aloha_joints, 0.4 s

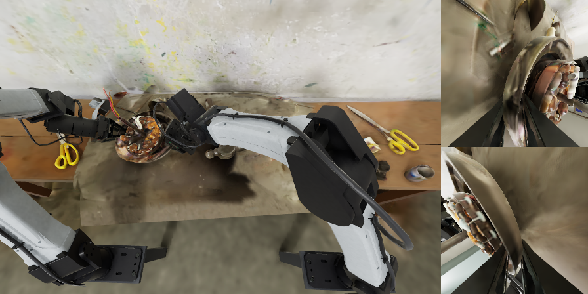R joints 50 134 101 -18 -19 74, 333 177 48, 12 66 -74, -24 -70 -67, 20. L joints 25 123 79 -52 47 29, 380 350 30, 24 -69 -68, -13 -72 68, 25. Camera 55 0 546, 48 2 -88, 3 -100 -1
[0.428, 2.146, 1.380, -0.907, 0.814, 0.512, 0.26, 0.880, 2.340, 1.764, -0.323, -0.336, 1.291, 0.21]

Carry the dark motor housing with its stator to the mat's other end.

[0.427, 2.235, 1.374, -0.859, 0.841, 0.526, 0.00, 0.891, 2.399, 1.737, -0.250, -0.242, 1.276, 0.00]
